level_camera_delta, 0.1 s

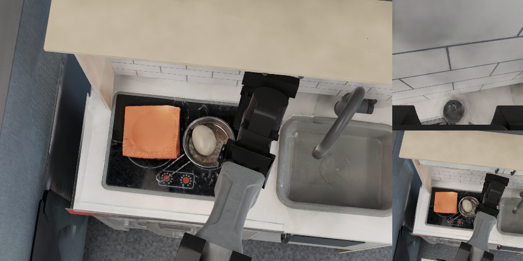R 120 1174 305, 20 67 71, 96 0 -27, 31. Camera 1217, 0 98 22, 100 0 0

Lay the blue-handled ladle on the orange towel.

R494525491495499502501
